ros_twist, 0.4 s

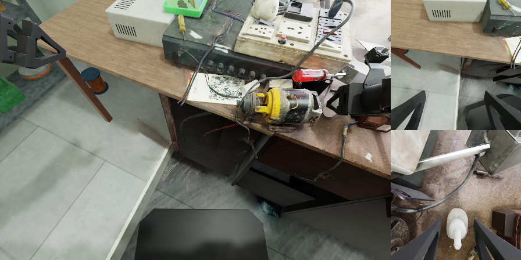R 503 -349 47, 51 -3 -86, -5 -100 0, 44. L 511 320 201, 64 -20 -74, -30 -95 0, 79. Base. Camera 217 26 410, 49 1 -87, 1 -100 0

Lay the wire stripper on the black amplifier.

right_twist: {linear: {x: -0.053, y: -0.016, z: 0.155}, angular: {x: 0.01, y: 0.06, z: 0.39}}
right_gripper: {position: 0.046}
left_twist: {linear: {x: 0.000, y: 0.000, z: 0.000}, angular: {x: 0.00, y: 0.00, z: 0.00}}
left_gripper: {position: 0.080}
cmd_vel: {linear: {x: 0.000, y: 0.000}, angular: {z: 0.000}}
